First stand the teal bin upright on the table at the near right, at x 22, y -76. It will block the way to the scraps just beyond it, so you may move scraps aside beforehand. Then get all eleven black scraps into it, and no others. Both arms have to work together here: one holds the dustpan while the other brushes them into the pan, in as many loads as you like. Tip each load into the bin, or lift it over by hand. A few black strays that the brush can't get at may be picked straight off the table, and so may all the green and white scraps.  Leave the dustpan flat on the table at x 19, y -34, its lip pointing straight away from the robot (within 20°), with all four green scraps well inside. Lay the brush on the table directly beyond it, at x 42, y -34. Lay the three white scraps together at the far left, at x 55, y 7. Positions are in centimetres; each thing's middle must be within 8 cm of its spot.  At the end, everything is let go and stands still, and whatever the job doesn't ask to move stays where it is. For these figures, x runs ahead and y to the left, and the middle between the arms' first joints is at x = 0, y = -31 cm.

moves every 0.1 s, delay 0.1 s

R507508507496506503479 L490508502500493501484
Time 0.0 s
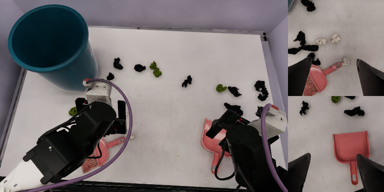C570 R565643276528562573589513455085 L473651288515569571599488490084

R514515513493512507479 L479516503500487502484
R519522519490516510486 L470523505499481503488
R518521521491518513500 L464525507500477503500
R513516522493518515500 L462522511502474503500
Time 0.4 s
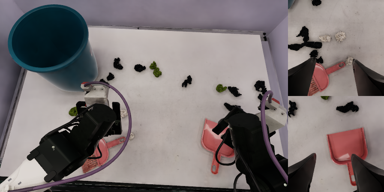C570 R572652278534572560581510442064 L468657287506571570600491501068

R511511525495519515500 L461523511502474503500
R511508527496520515500 L462524511503474504500
R512509526496521515500 L462523511503474504500
R513511524496521515500 L463522511504473504500
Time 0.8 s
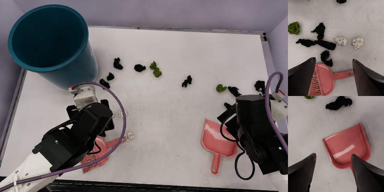C570 R577659284536581546566513426064 L457665289487572568597495523068

R513511522496522514500 L462521511504473504500
R513511522496522514500 L461522511504473504500
R513511521495522513500 L460522510504474504500
R514511521495523513500 L460522509504474505500
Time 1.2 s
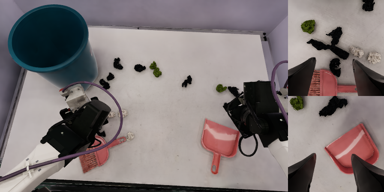C570 R583665290534588532546514413064 L448673291470572562589498546068

R514512520495523512500 L461522509504474505500
R514512518495524512500 L461521508504474506500
R514512517494524512500 L460522508504474506500
R514511517494525512500 L470514505504481505500
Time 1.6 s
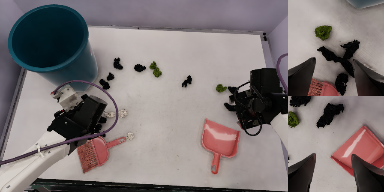C570 R588671295530594518524511404064 L438681294454571553576501565068

R514512517494525512500 L480505503504488504500
R509507510496518509500 L489498502504494504500
R507506508496517508500 L492496502503496504500
R506503507496515507500 L491497501503496504500
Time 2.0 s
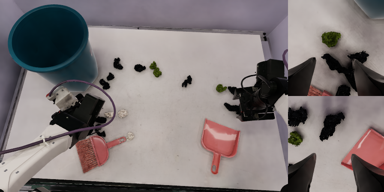C570 R592676299523597509505508400064 L435683294450570550571500571068

R508503510497516507500 L492497501502497504500
R507503507497512505500 L493497500502497504500
R506502504497511505500 L494499500501498503500
R504500504497510504500 L496500499
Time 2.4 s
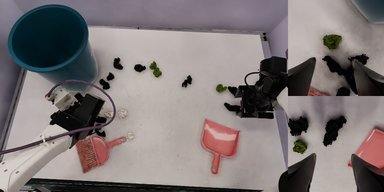C570 R594678302519598504493505400064 L433682295446567551569500573068

R505500506497510504500 L498501499
R506502505497510504500 L499502498
R506503503496510504500 L499502498
R505502502496510504500 L500501498
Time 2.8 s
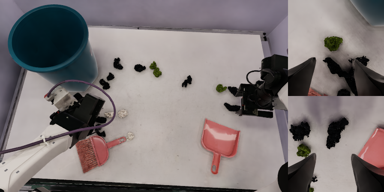C570 R596680304516599501485503401064 L433682295445567551568500573068

R504499502497508503500 L500501499
R502497500498506503500
R501496499499504502500
R501495499499503501500
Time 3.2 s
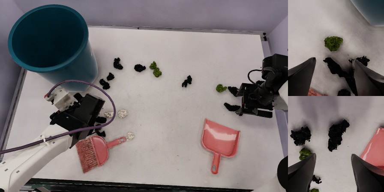C570 R596681305514599499481501402064 L433682295445567551568501573068

R501495499
R501495499
R501496499
R501498499
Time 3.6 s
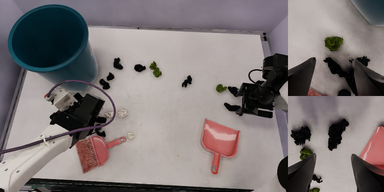C570 R596680305514599498479501402064 L433682295445567550568501573068

hold
hold
hold
hold
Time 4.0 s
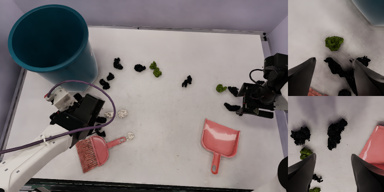C570 R596680304514599497478500402064 L433682295445567550568501573068

hold
R502513499 L494509505
R504525497 L488518509
R505533496 L485523513
R505538495 L488523515
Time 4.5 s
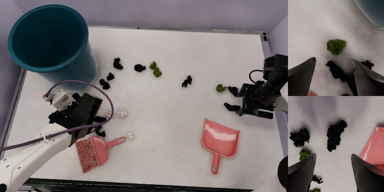C570 R597683303513599497477500403064 L428686295443567547566504575068

R504533499 L494516518502504498500
R503527501 L497511519504504498500
R502522502502498500500 L498508517504504498500
R502520501 L499507515503503498500
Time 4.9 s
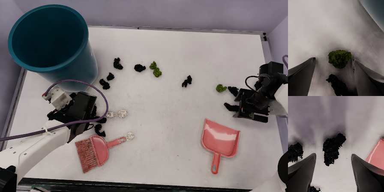C570 R598691303513599496476500403064 L425691299443567548566503575068

R501516499501497500495 L501506511502503498495
R500512497500497500495 L502506506500503499495
R499508497500497500492 L503505502499503499492
R499506497500497500492 L503505500499503499492
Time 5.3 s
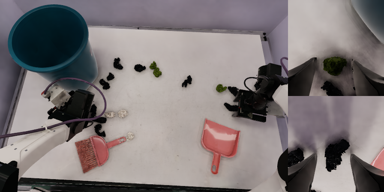C570 R599693303513599497476500403059 L425691301444566550567500575062

R499507496500497500492 L503505500498503499492
R499507496500497500492 L502505499498503499492
R499505496499498500492 L502505498498502499492
R499503497500499500492 L501505497498502499492
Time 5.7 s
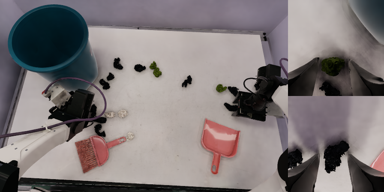C570 R598694303513599497478500403047 L425691302445566551568499573050

R500503499500500500492 L500505496498501500492
R500503500500500499492 L500505495497501500492
R500503501501500499492 L499504494497500500492
R501502502501501499492 L499504494497500501492
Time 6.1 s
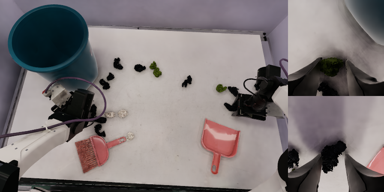C570 R598694302512599495479498402037 L426691303447566553569497573040

R501502503502501499492 L498504494497500501492
R501502504502501499492 L498504493497500501492
R502502504502501499492 L498504493497500501492
R502502505502501499492 L497504493497500501492
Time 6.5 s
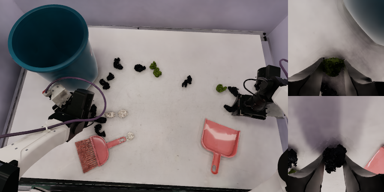C570 R598694301512599495479498402029 L426691303447566553569497573032

R502502505502501499492 L497503493496500501492
R502502505502501499495 L497503493496500501492
R502502505502501499495 L498503493496500501495
R502502505502501499506 L497503493496500501506
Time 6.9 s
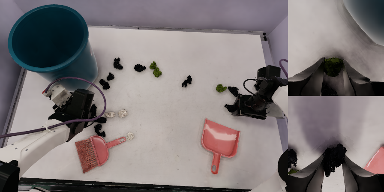C570 R598694301512599495479497402028 L426691303447566553569497573031

R502502505 L501490490496500501500
R502502505 L505476487496500501500
R502502505 L508462485497500501500
R502502505 L513449490
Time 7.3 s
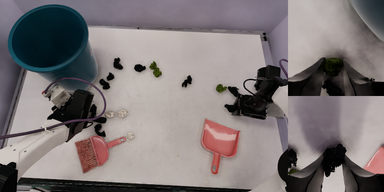C570 R598694301512599495479497402028 L424691297444569546568507573031

R502487505 L515451504507499498500
R502475505 L516456518514499496500
R502466504 L513467523516498496500
R502466505 L512473525516498496500
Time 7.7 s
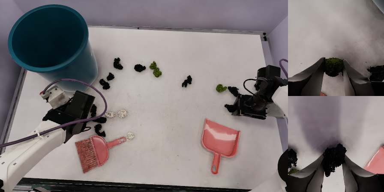C570 R598694302512599496479498402028 L424686291443572540569515571031

R501461503 L513472528518498495500
R500460499 L514472530518499495500
R500458498 L513473529518499496500
R500458499 L509478524515499497500
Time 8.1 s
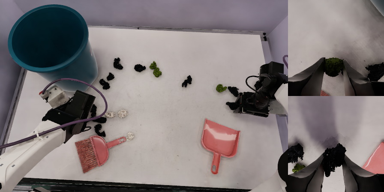C570 R598690303512599496479498402028 L427682294445571544569509572031

R500460499 L504487516510499499500
R500463498 L500495509505499500500
R500464497 L499499504
R500464497 L498500502
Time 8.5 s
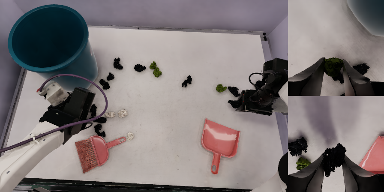C570 R599686303512599496479498402028 L429679298446568550568500573031

R500464498
R500466498 L498501499
R500469498 L499502498
R500472497 L499502498
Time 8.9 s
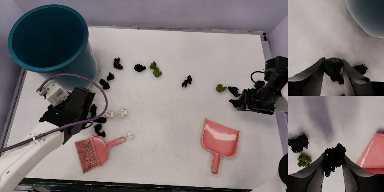C570 R599683303512599495479498402028 L429678298446567551568500573031

R500473498 L499502498
R500473499503501499500 L499502499
R500473499503501499500 L499502498
R500475499503501499500 L499502499
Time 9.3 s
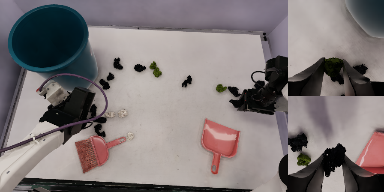C570 R599681303512599496479499402028 L429678298446567551568500573031

R500484498 L499502499
R499495497 L499501498
R499504497 L499501499
R500506498 L500502498
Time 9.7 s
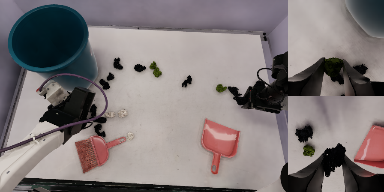C570 R598675303513599499478502402028 L429678298446567551568500573031

R500506500 L500501499
R500506501 L500501499
R500506501
R500506501
R500506501
R500505501
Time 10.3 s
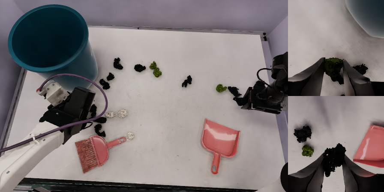C570 R598675303513599498478501402028 L428679298446567550568500573031

R501504501
R501502501
hold
hold
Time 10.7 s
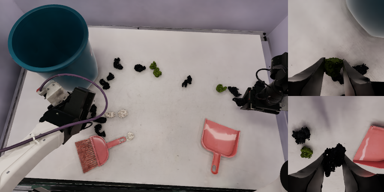C570 R598676302513599497478500402028 L428679298446567550568501573031

hold
R486500503500492500500
R472500506500484500500
R461499509500477500500
R453499511500471500500
R453498512500469500500
R456497512501470500500
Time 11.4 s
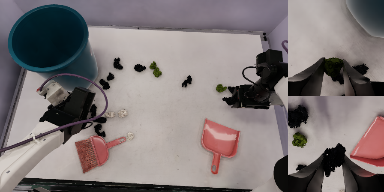C570 R586677305513599499501499400028 L428679298446567550568501573031

R456496512501470500500
R455496511501470500500
R454496512500469500500
R454496510500469500500
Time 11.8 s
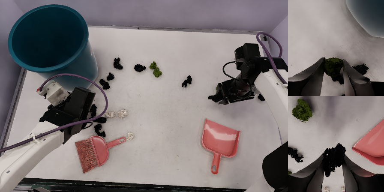C570 R573676310513599504528500404028 L428679298446567550568501573031

R455497509499469500500
R455497506499469500500
R456497505498469500500
R456497504498469500500
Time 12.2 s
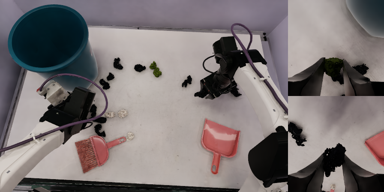C570 R559676316512599510554502416028 L428679298446567550568501573031

R461503502498472500500
R466509500498476500500
R476520497497482501500
R483527499498487501500
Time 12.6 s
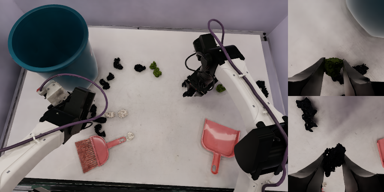C570 R549679317511599510572499430028 L428679298446567550568501573031

R489531501499491502500
R492535500500494502500
R493534499500495502500
R492530499500496502500
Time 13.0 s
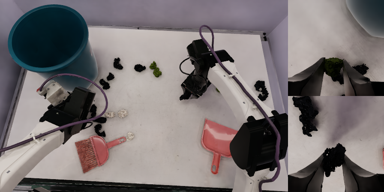C570 R548688317511599509574498433028 L428679298446567550568501573031

R492519501501496502500
R492510501501496502500
R493505499500496502530
R493504497499496502530
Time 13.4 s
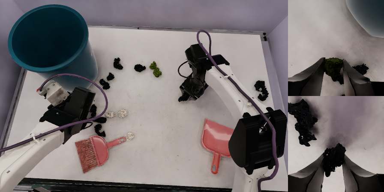C570 R548691318511599511575499433034 L428679298446567550568501573031

R494504496499496502523
R494504496499496502500
R494504496499497502500
R495503496
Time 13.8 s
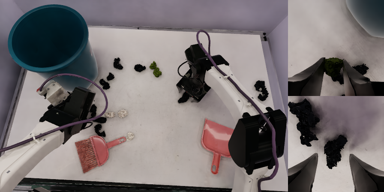C570 R547692318510599511576500435057 L428679298446567550568501573031

R497501497
R499488498
R500475498
R500459498500500500508
